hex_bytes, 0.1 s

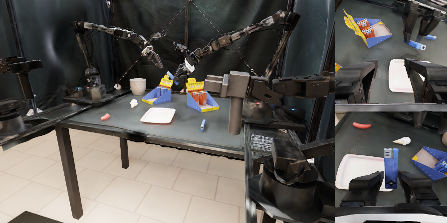R 38 157 1017, -73 64 23, 14 -19 97, 25. L -38 105 1096, 71 68 -18, -14 -11 -98, 46. Camera 350, 0 32 95, 100 0 0

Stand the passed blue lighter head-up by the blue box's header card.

85C82D7FE7E78248D8FFF83A8547D97C68468643B4
